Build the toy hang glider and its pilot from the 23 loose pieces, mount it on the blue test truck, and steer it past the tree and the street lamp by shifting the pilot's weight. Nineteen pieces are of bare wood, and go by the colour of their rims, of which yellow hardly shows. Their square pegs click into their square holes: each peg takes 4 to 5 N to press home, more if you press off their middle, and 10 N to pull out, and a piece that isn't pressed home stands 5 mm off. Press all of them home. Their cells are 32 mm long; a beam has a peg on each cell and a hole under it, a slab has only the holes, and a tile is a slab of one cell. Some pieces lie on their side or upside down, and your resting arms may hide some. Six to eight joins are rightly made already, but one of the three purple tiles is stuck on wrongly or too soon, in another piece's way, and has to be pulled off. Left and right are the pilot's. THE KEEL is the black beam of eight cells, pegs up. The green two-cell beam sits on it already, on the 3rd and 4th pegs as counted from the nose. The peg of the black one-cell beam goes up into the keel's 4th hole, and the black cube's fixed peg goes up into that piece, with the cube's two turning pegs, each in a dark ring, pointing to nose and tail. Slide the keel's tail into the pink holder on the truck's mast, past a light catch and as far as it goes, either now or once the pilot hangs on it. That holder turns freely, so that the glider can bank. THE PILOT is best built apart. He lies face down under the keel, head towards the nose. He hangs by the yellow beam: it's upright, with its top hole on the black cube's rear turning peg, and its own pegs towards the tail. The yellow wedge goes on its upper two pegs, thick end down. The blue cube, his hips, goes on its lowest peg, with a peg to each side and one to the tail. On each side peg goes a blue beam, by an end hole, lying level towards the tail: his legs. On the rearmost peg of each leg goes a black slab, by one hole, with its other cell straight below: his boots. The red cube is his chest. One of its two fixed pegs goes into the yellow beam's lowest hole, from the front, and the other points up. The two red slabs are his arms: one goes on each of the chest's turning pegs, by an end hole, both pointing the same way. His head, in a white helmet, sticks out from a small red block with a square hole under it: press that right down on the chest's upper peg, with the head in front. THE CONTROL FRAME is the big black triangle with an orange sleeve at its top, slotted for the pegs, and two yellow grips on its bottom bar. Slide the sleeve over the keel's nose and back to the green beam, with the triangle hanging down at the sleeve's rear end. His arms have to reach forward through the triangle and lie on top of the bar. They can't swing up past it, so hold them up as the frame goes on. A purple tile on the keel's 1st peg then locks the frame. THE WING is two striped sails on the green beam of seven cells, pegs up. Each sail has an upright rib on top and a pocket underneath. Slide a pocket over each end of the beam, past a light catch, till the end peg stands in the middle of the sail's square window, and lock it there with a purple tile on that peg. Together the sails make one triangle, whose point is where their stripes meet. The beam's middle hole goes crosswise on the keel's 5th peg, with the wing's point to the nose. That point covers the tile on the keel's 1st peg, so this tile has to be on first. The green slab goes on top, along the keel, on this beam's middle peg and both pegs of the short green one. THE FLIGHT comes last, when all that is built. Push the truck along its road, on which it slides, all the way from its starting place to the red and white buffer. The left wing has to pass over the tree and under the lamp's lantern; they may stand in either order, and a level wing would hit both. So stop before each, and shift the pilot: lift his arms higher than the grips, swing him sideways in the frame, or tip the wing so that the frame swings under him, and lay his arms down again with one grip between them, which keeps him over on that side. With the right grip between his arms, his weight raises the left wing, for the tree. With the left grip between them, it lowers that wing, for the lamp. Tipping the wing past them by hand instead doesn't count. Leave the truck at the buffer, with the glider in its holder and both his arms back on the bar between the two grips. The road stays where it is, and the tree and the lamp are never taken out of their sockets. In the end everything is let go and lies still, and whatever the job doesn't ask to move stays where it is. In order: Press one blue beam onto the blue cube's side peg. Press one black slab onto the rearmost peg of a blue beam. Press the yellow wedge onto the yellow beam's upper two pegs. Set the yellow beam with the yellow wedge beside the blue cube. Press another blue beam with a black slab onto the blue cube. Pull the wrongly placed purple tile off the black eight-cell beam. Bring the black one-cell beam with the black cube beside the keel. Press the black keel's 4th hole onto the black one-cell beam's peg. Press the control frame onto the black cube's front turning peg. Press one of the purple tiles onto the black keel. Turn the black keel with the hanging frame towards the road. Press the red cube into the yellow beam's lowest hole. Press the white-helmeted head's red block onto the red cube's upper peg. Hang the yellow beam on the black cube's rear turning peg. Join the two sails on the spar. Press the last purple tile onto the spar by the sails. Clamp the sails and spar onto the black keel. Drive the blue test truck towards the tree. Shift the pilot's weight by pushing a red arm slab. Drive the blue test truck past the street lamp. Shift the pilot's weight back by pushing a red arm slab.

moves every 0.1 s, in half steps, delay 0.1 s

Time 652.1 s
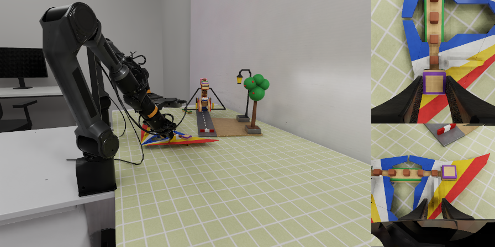C517 R482571438539576552583496444024 L460571474523596486442502419031

R526480495510518501500
R524480497510516501500
R526480495508518500500
R524482495508516500500
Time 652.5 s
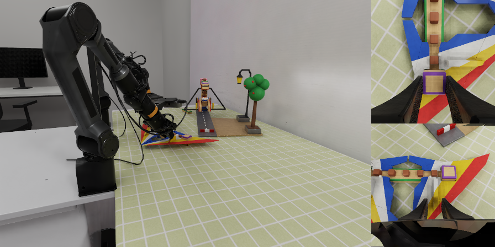C517 R482571438539576552583496444024 L460571474523596486442502419031

R524480497508516498500
R524480497510516501500
R524480497510516501500
R524480497508516500500
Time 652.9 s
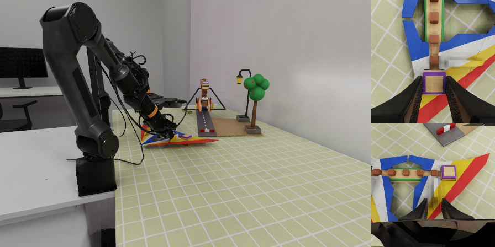C517 R482571438539576552583496444024 L460571474523596486442502419031

R526480495508516498500
R526480497508516498500
R524480497510516501500
R524480497510516501500
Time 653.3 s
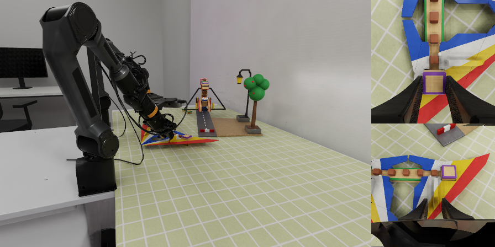C517 R482571438539576552583496444024 L460571474522596486442502419031

R524480497510516501500
R526480497508516500500
R526480495508518498500
R526480495508516498500
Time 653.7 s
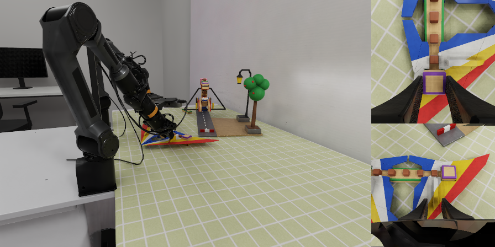C517 R482571438539576552583496444024 L460571474522596486442502419031

R526480497510518501500
R524480497510516501500
R524480497510516501500 L502500500
R524480497508516500500
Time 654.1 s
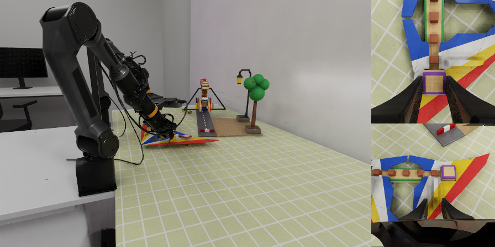C517 R482571438539576552583496444024 L460571475522596486442502419031

R524480497508516498500
R524480497508516498500
R524480497510516501500
R526480497510516501500
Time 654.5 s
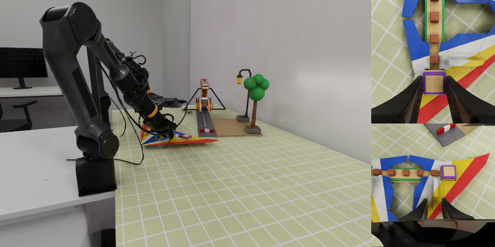C517 R482571438539576552583496444024 L460571475522596486442502419031

R526480497508516500500
R524480495508516498500
R526480495508516498500
R526480497510518501500
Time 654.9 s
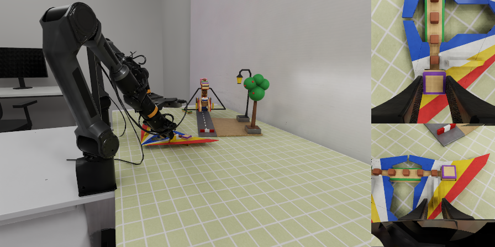C517 R482571438539576552583496444024 L460571475523596486442502419031

R524480497510516501500
R524480497510516501500
R524480497508516500500
R524480497508516500500
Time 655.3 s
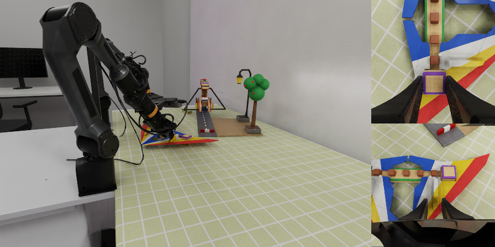C517 R482571438539576552583496444024 L460571475523596486442502419031

R526480495508516498500
R526480497510516501500
R526480497510518501500
R524480497510518501500
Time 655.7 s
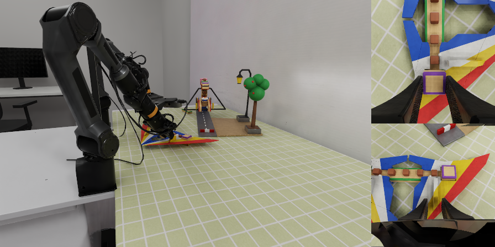C517 R482571438539576552583496444024 L460571475523596486442502419031

R524480497508516498500
R524480497508516498500
R524480497508516500500
R524480497510516501500
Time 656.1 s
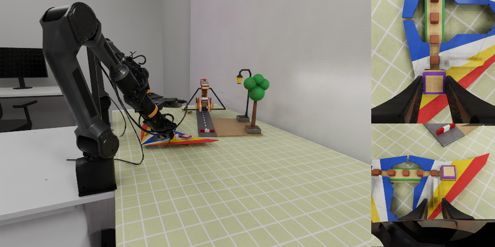C517 R482571438539576552583496444024 L460571475523596486442502419031

R526480497510516501500
R524480497510516501500
R524480497508516498500
R526480497508516498500
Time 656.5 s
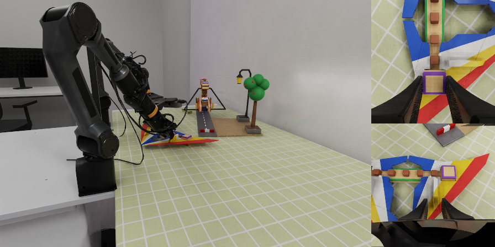C517 R482571438539576552583496444024 L460571475523596486442502419031

R524480495508516500500
R524480495508516500500
R524480497510516501500 L500502500
R524480497510518501500 L500504500
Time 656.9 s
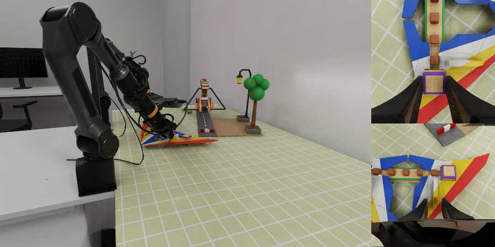C517 R482571438539576552583496444024 L460571475523596486442502419031

R524480497510518501500 L502508500
R524480497508516498500 L502510500
R524480497508516498500 L502510498
R526480497508516498500 L502508498
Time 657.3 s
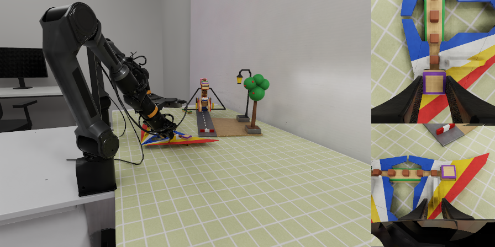C517 R482571438539576552582497443024 L460572475522597486442502419031

R526480497508516498500 L502508498
R526480495508516498500 L502508500
R526480495508516498500 L502508500
R526480497508516498500 L500508500
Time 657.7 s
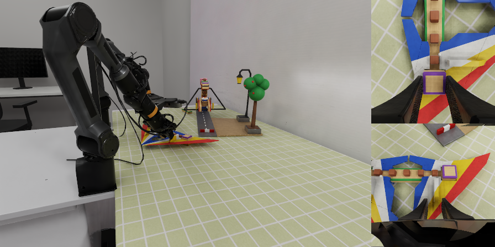C517 R482571438539576552582497443024 L461572474522597486442502419031

R526480495508516498500 L500508500
R526480495508516498500 L500508500
R526480495508516498500 L500508500
R526480497508516498500 L500508500
R526480497508516498500 L500508500
R522482497508514500500 L496508502
R522482497508514498500 L496508502
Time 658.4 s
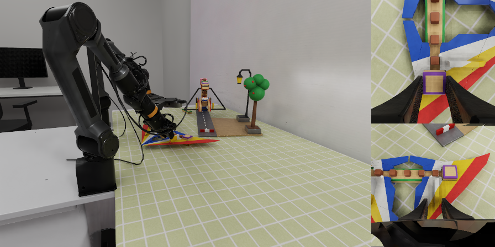C517 R482571438539576552582497443024 L461572474524596486442502419031

R522482499508514498500 L494508502
R520484499508512500500 L494508502
R520484499506512498500 L494508502
R518484499506510498500 L494508502
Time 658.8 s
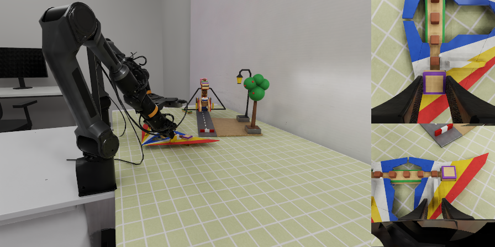C517 R483571438540576552581498442024 L462572474524596485442502419031

R518484499506510498500 L494508502
R518484499506510498500 L494508502
R518484499506510498500 L494508504
R518484499506510498500 L494508504
R518484499506510498500 L494508502
R518484499506510498500 L494508502
R518484499506510498500 L494508502
R516488499504510500500 L494508504
R512490501504508500500 L494508504
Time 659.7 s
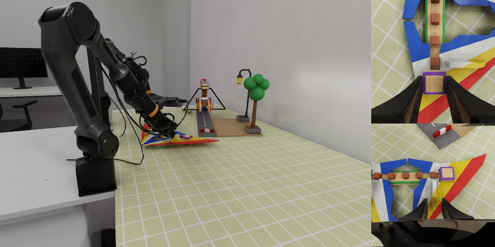C517 R484570438541575552580498441024 L462572474524596485442502419031

R508494500 L494508502
R506496500 L494508502
R504496500 L494508504
R504496500 L494508504
R504496500 L494508504
R504498500 L494500502
R504498500 L496492502
R504498500 L494486502
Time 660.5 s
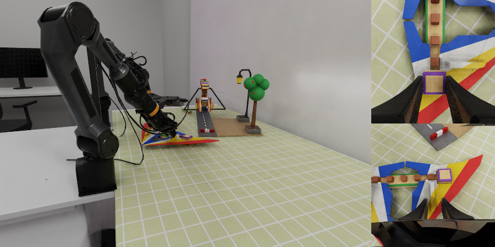C517 R484569438542574552579499439024 L462572474524596485442502419031

R504498500 L494480502
R504498500 L496478502
L498474500
L502474500
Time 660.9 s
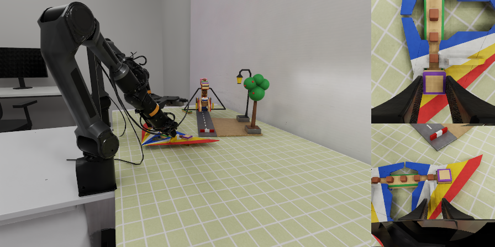C517 R485569438542574552579499439024 L460572474521597486442501419031

L504476498
L506476498
L506476498
L506476498
L506476498
L506476498
L506476498
L506476498
L506476498
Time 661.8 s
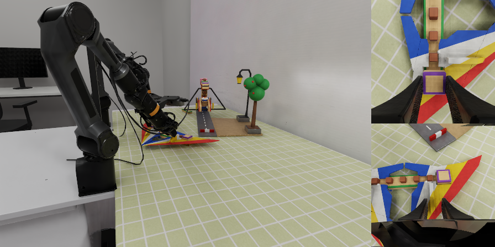C517 R485569438542574552579499438024 L460572474521597486442501419031

L504480498
L502488500
L500496500
L500498500
